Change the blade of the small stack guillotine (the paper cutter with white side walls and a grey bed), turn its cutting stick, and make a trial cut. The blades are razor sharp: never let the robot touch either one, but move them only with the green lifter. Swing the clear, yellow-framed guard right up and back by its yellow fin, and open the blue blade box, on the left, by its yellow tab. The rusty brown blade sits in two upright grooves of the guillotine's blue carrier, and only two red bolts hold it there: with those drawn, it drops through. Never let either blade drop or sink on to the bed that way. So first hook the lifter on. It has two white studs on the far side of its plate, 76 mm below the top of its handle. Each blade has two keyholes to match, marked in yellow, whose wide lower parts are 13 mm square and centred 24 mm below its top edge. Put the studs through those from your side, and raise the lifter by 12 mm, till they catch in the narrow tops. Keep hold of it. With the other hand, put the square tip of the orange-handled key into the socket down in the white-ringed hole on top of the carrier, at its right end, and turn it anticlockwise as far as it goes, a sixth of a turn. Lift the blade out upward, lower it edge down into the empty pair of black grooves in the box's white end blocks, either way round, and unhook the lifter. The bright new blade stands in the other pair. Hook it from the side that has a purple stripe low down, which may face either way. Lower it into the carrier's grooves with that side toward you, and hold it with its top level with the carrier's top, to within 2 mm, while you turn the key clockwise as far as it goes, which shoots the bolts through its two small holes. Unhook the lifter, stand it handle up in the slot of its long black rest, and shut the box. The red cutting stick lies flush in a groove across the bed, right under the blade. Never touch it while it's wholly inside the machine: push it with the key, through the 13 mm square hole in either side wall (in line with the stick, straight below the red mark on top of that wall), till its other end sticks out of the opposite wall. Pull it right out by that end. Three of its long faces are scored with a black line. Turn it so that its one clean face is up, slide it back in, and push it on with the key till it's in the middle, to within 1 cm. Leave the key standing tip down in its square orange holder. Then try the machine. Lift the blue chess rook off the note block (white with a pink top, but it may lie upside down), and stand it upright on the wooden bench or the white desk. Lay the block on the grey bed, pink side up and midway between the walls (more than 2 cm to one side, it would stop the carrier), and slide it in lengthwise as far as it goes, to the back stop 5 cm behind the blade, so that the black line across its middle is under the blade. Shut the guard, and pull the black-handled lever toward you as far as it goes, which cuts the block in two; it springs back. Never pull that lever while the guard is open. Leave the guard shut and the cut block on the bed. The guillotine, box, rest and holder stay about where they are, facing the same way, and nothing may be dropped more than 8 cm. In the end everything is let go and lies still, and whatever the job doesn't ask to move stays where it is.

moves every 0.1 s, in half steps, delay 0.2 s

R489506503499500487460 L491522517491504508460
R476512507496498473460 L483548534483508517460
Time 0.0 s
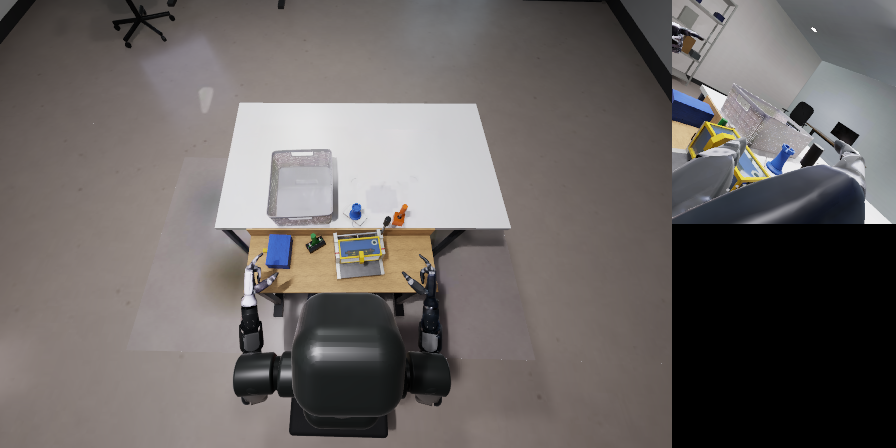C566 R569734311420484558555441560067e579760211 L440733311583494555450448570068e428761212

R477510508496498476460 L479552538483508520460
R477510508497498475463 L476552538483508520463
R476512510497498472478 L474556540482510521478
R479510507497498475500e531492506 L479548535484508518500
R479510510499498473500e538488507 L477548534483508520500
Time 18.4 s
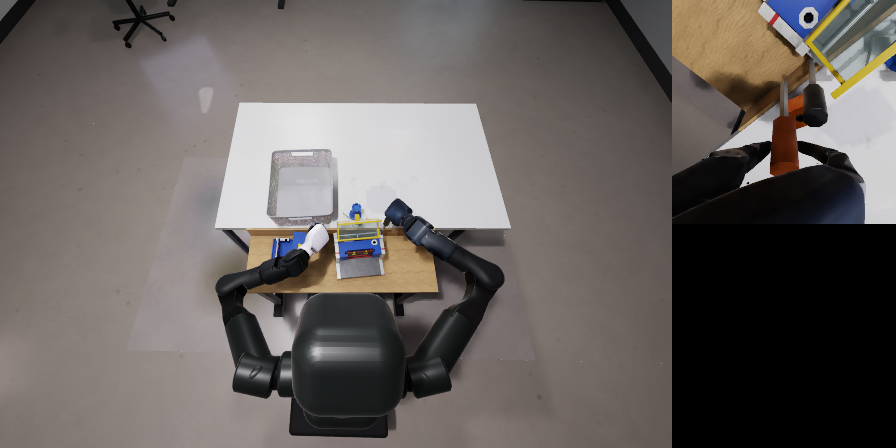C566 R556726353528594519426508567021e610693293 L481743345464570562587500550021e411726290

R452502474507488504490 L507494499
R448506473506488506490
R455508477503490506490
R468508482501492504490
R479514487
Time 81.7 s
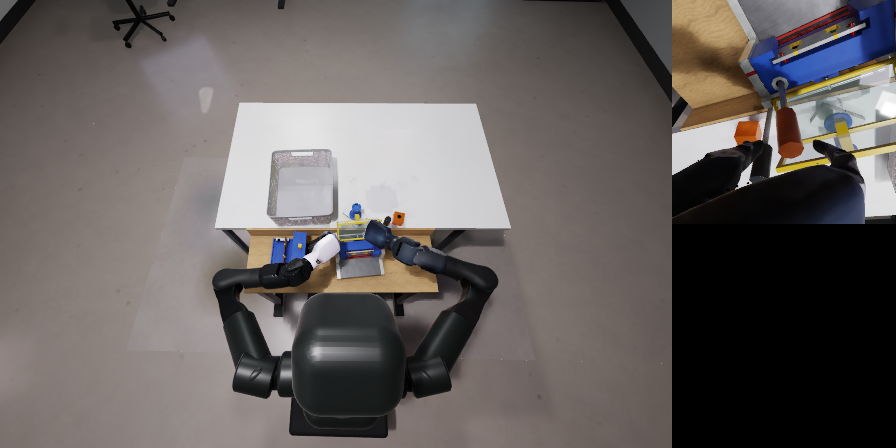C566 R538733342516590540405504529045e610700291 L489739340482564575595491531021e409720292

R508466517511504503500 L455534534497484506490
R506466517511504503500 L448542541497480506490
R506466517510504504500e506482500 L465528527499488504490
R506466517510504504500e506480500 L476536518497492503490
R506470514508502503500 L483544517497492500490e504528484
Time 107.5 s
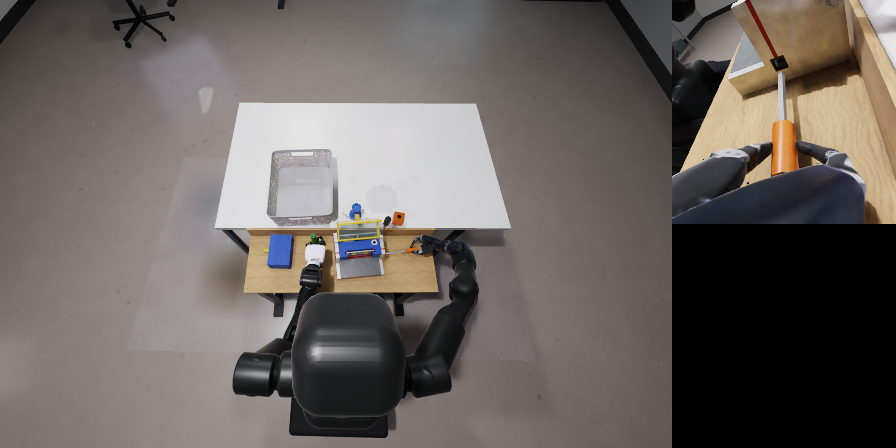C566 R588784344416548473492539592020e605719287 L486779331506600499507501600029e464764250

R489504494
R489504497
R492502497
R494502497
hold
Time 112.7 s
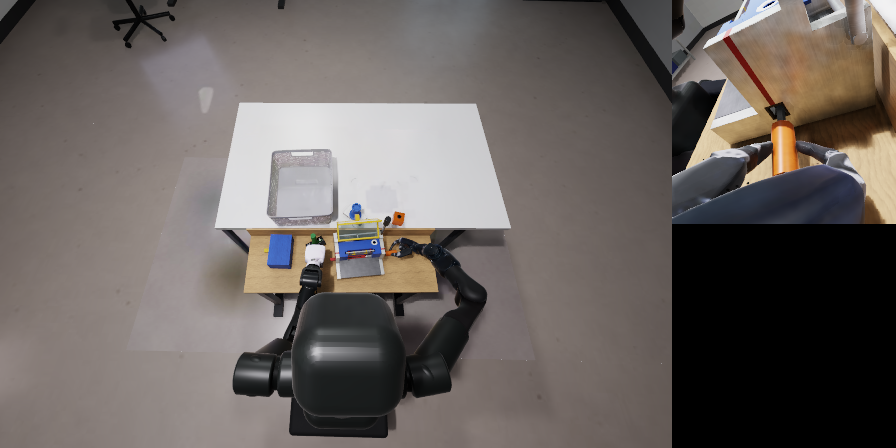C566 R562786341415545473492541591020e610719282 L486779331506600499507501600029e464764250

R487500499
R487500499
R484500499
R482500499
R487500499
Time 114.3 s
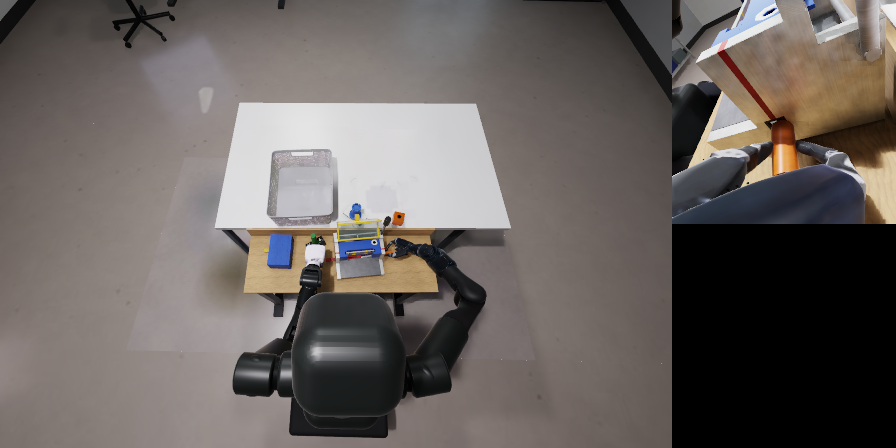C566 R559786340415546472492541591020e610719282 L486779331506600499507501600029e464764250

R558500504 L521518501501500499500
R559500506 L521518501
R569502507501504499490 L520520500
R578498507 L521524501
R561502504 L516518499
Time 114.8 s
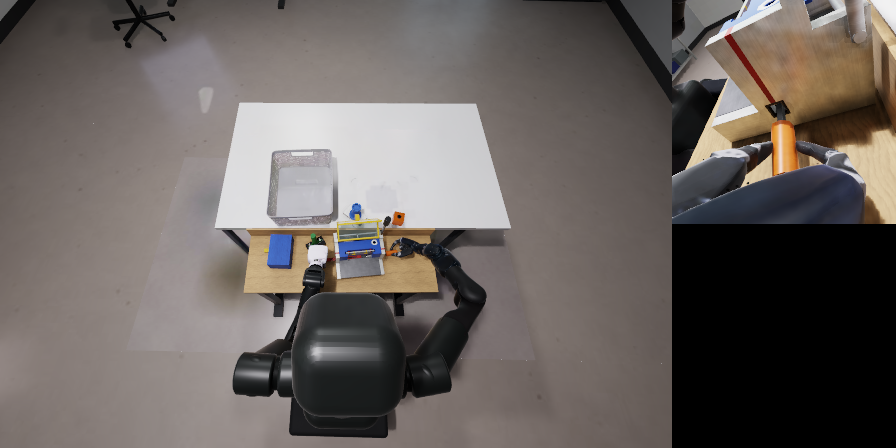C566 R566785341415544472491540591020e610720282 L489782332507600500508500600029e465763249

R559500506 L510518499
R566494507 L507520501
R557498509501500499490 L507518499
R534478514509490489490 L504508499499500499468
R517454520517478483490 L500502500500500500468
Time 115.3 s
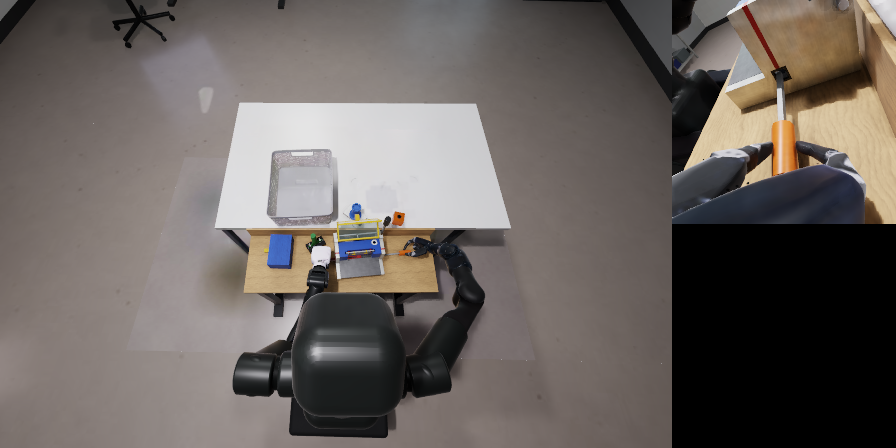C566 R584786342416546473492540591010e610718282 L492787332507600499508500600020e467763248

R511440525523474477500 L500500500500500500493
R517438528523476475500e527454499 L500500500500500500493
R510440524521476476500e521460499 L499500501500500500493
R500500500500500500500 L500500500
R500500500500500500500
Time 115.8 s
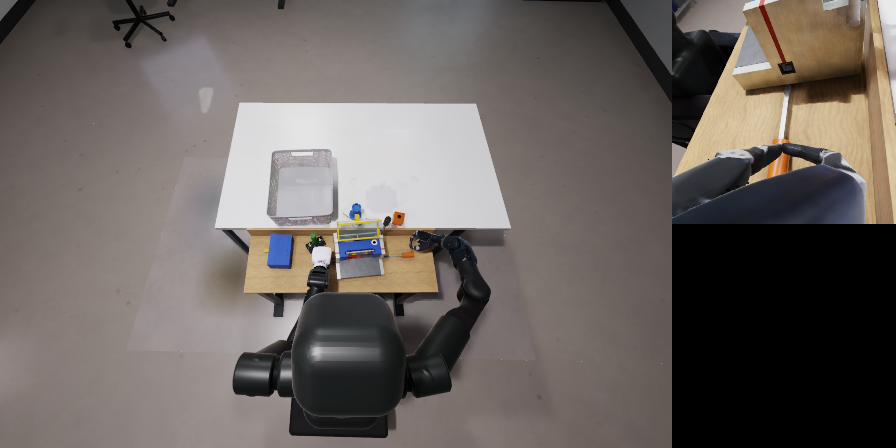C566 R583775347430563466479528594000e611714284 L492787332507600499508500600011e467763248

R507508493500496494500
R501494499
R503492503
R503494503
R504494501
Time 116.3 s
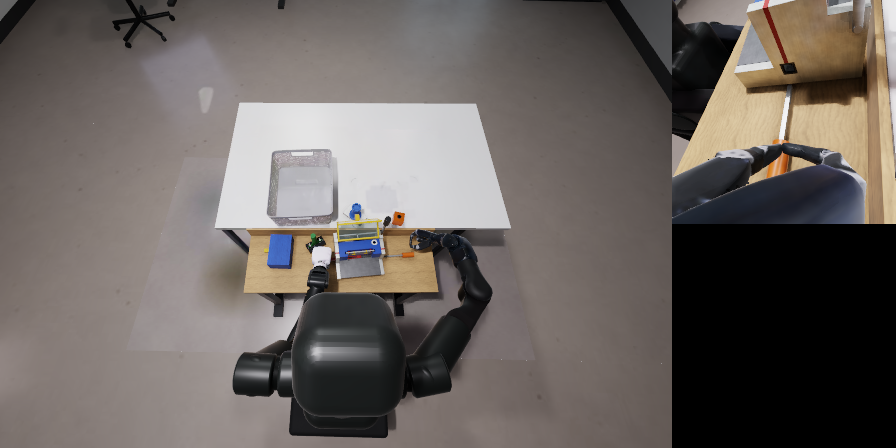C566 R583777346431563464479529593000e612713284 L492787332507600499508500600011e467763248

R507496501
R504498501
hold
hold
hold
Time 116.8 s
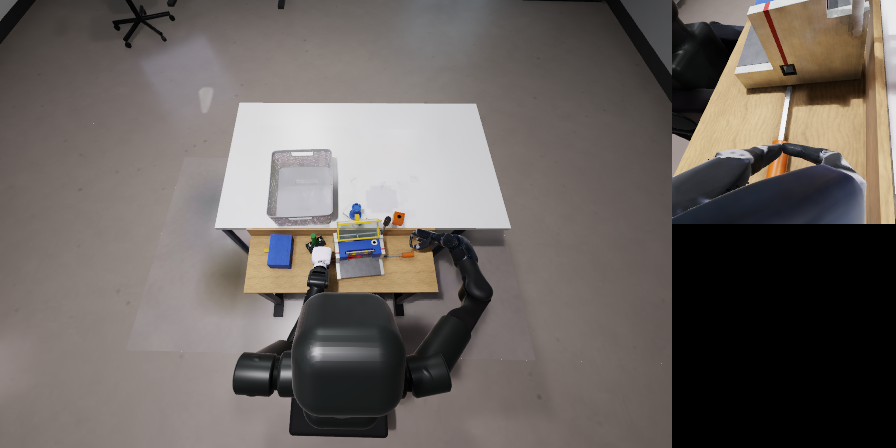C566 R583777346431563465479529593000e612712284 L492787332507600499508500600011e466764247

hold
R477488489503484494536 L473500499
R455476477504468490536 L446500494
R443462477506462489521 L431502493
R446458477509464489506 L428502493
R448454479511464489500 L431502493
R449456477514464489500 L431500493
R451456479514464489500e504478504 L431502493
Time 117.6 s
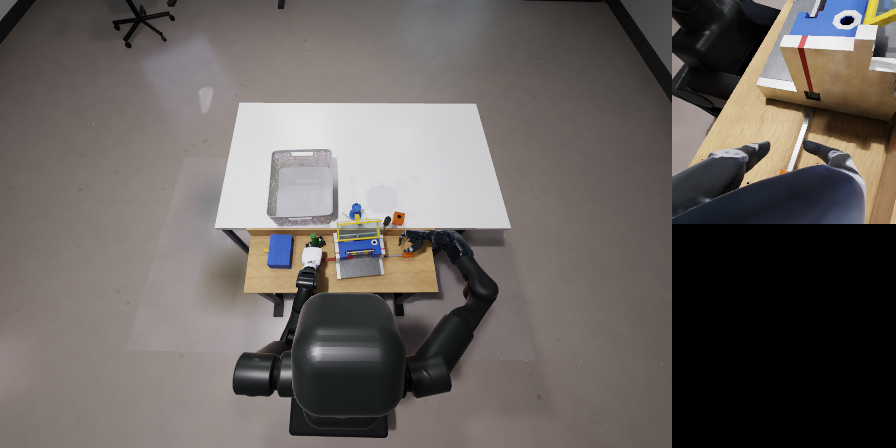C566 R569768339453572450451526583029e614706285 L478787331508600499508500600011e456765246

R451456479514464489500e501482504 L431502493
R451460476514466492500 L441498491
R451462476516466490500 L451496493500500506493
R453462479518466490500 L460494494499500507493
R453462479518464490500 L463494494499500507493
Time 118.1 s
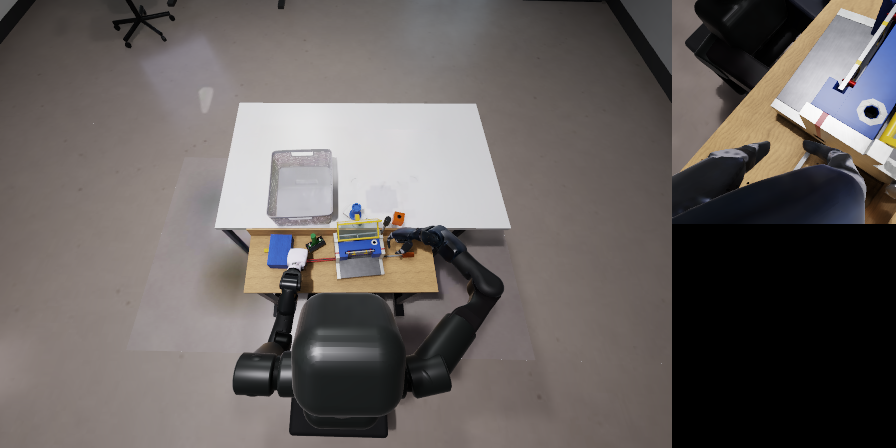C566 R557759334476583450429520568029e614700287 L464786329506600499507500600011e447766245

R453466479518466490500 L477466497
R452466480521466490500 L490438499
R468478487511480494500 L500448506
R469480489513480496500 L503456500511514494493
R463480489520474492500 L501464484511526492493
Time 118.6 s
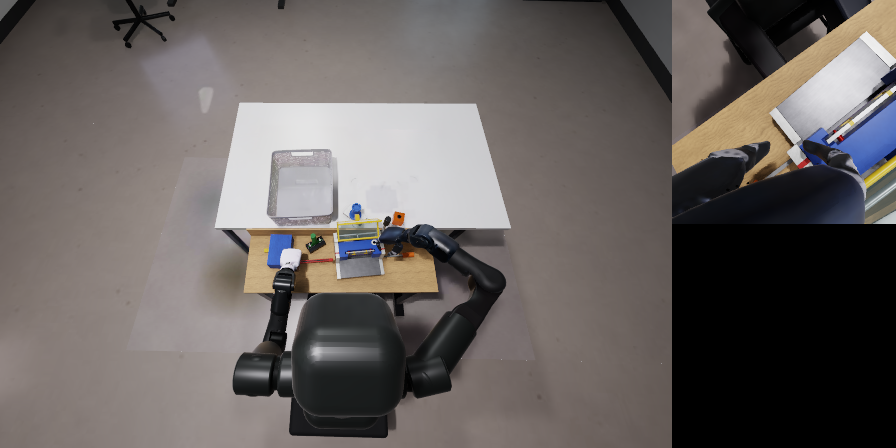C566 R548751330492591459416516552029e613695290 L460778328504600499507501600011e442765246

R449472483523470492500 L497468480514526489493
R446470486524470493500 L504478482516524484493
R448472487525470492500 L516484482511522477493
R446472489527470493500 L521484485507518473493e462494479
R443472489528470494500 L524482490507514470493e470496484
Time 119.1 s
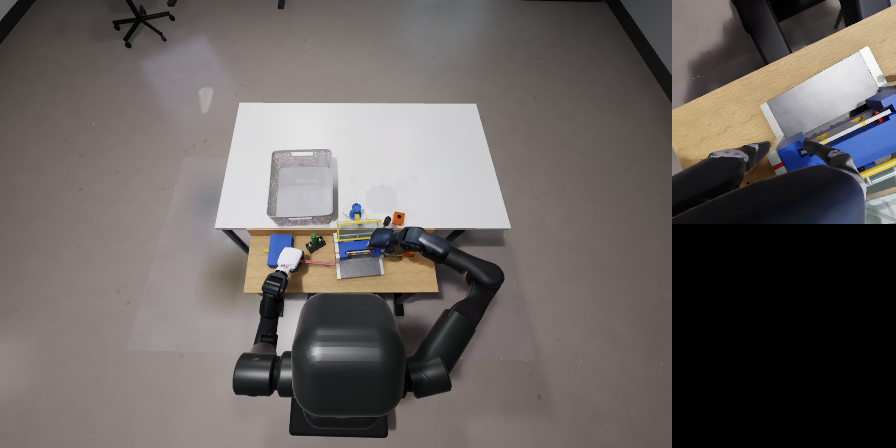C566 R539745328507597478407514535029e609692293 L465771324521597507529487595011e435764244

R443472491528472494500 L525484492503512469493
R441470491528472494500 L527484493500508466493
R438470494530474496500 L527480496500506466493
R458482494518484499500 L527482496497504463493
R480494491504492499500 L528482497496502462493
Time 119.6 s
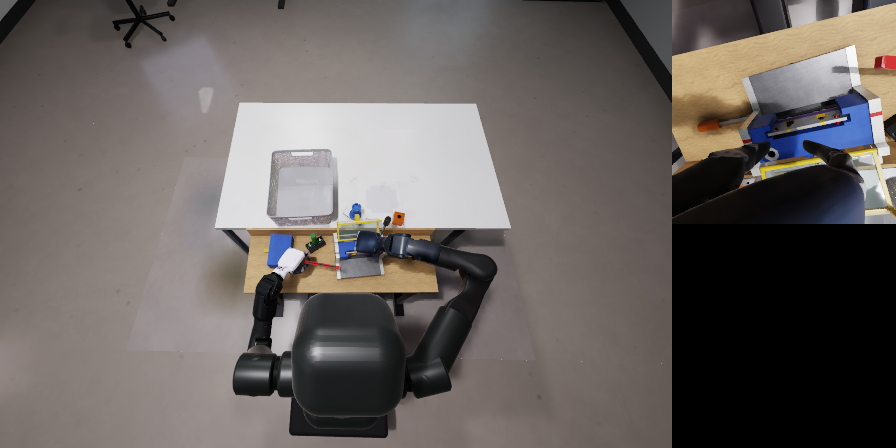C566 R527738327514599508402512516029e604689298 L473765323550586507532474591011e432764240

R496502496 L524484499494500463493e507502490
L525482497493500465493e507502490
R499504499 L520486497490498465493
R499504499 L518486499489496463493
L517488500487494462493
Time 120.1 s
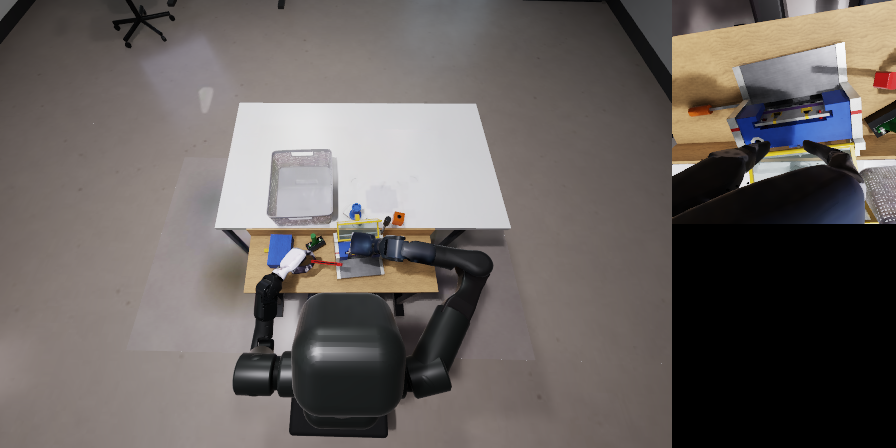C566 R524737327514598511402512513029e602689300 L479759322575566502524470592011e435765239

L517488503489494463493
L517488503486494463493
L517488503486494463493
L516488504485494465493
L516490504485494465493
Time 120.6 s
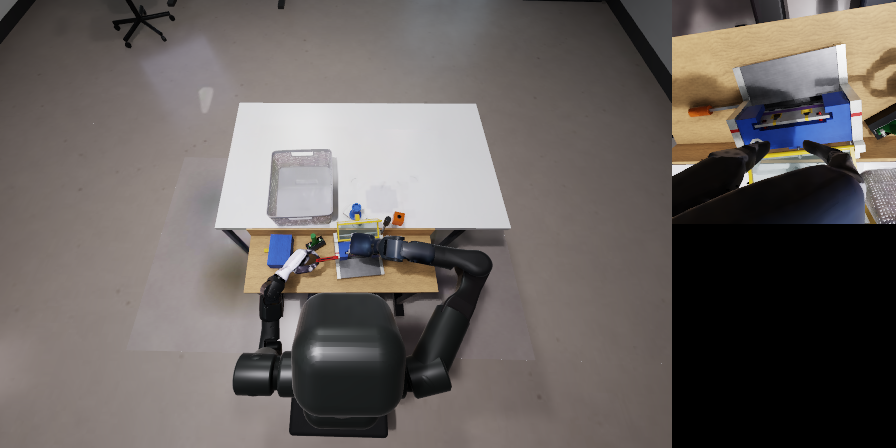C566 R524737326514598510402513513030e601689300 L484756322592538499512474596011e443766237

L516490507485492465493
L516492507483492466493
L516492507482492467493
L514492509485492473493
L511494509487494479493e516500496
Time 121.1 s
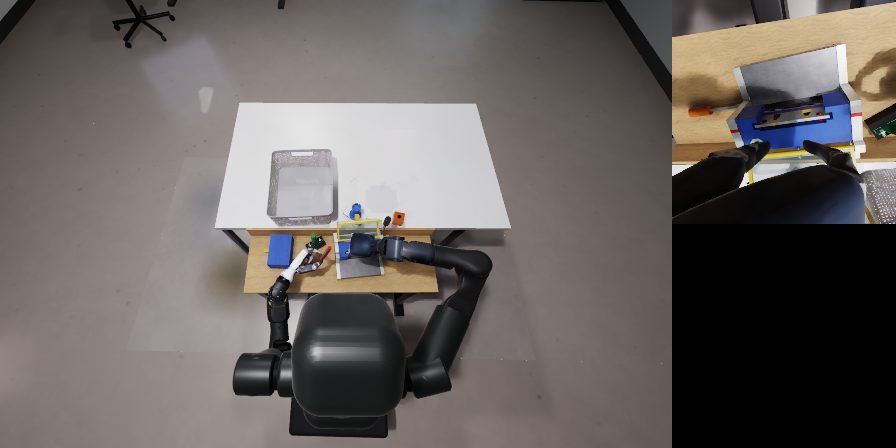C566 R524737326514598510402513513030e601689300 L487753324600510501500487599011e451767235

L510494507489496480493e510500496
L511498506487496482493
L511498509487494482493
L511496506492496486493
L504498501497498492493
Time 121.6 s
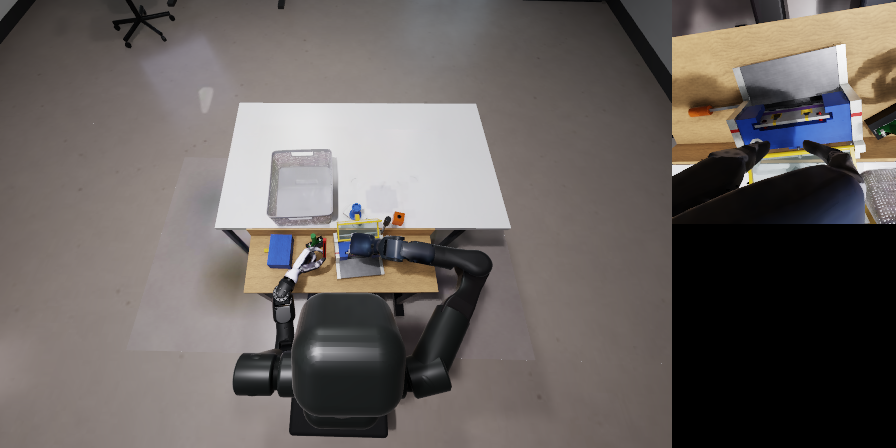C566 R524737326514598510402513513030e601689300 L490752326600493505495499600011e456767235

L499498501e492500497
Le489502497
hold
hold
hold
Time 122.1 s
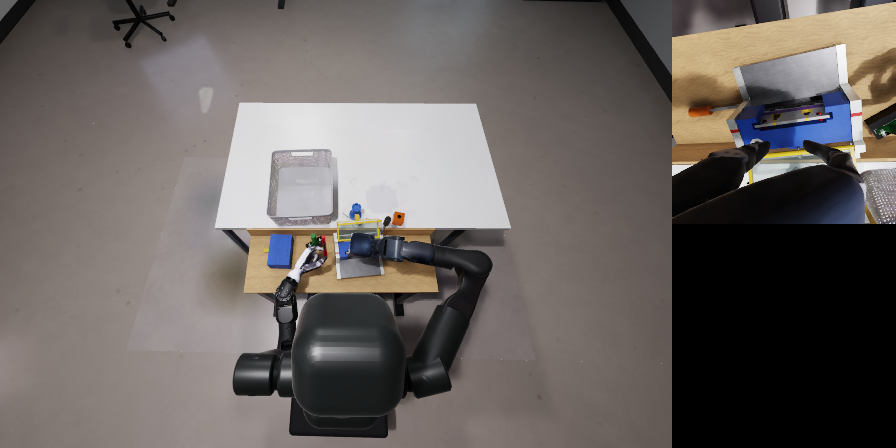C566 R524737326514598510402513513030e602689300 L490751327599489506494500600011e457767235

R499496496493508516500 L494498506507498516493
R496490493487516530500 L489494511517494531493
R500492492486520534500 L483490517523492537493
R504500490483520534500 L486486520523494537493
R501502490480518534500 L486488520523494537493
R501504493482518532500 L486486520524494535493
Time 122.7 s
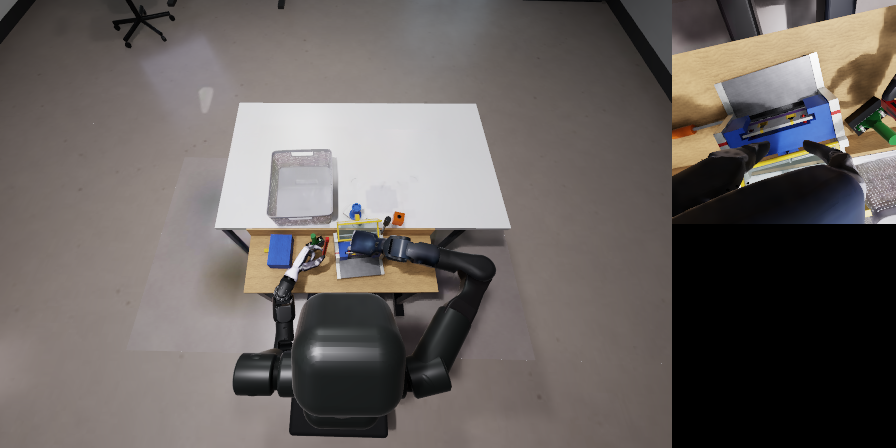C566 R522734325493600501403493523030e606693296 L487752329599511511490489599011e453767236

R503504494482518532500 L487488521521494535493
R503504494482520532500 L490488521523494537493
R504504496480520531500 L491486520524494535493
R504504493479518532500 L491486520523494534493
R503504494480518534500 L491484520523494534493
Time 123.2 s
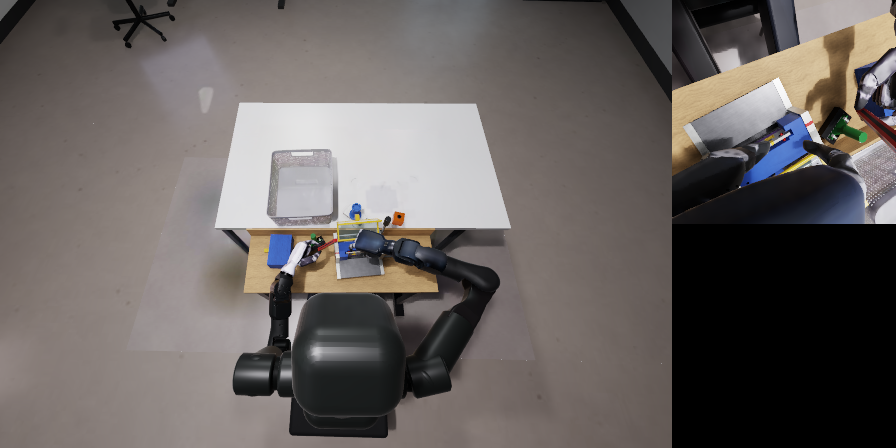C566 R519732323460591488414468540030e612703288 L484751334588541523491466594011e447766240

R506506497480520531500 L494482520524494535493
R507506496479520532500 L494480520525494534493
R507502496479518532500 L497478520525496534493
R509504494479518532500 L499478518525496534493
R510502496480518531500 L500474517527496533493
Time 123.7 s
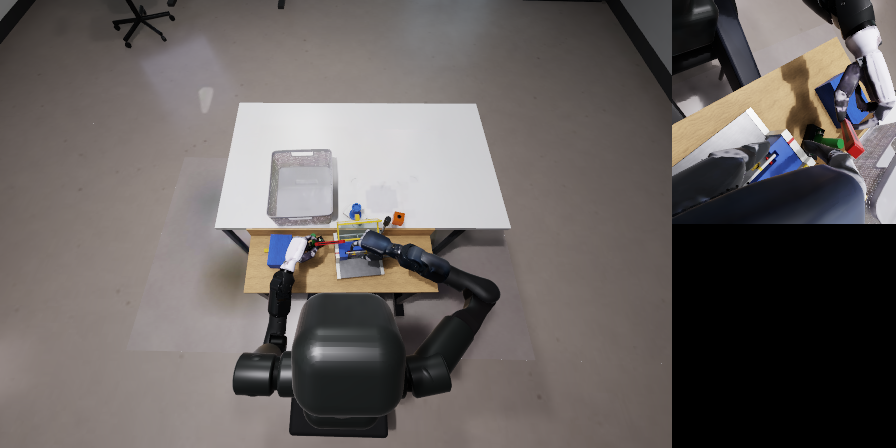C566 R519731322436575482431454556030e615711282 L482750339572559537497450586011e444766243

R511504497479520530500 L501472516527496530493
R510502499477520531500 L503470514528498531493
R511502500479520532500 L504466513528498531493
R510502499480520531500 L506464511528498531493
R510504501477520531500 L510462510530500530493
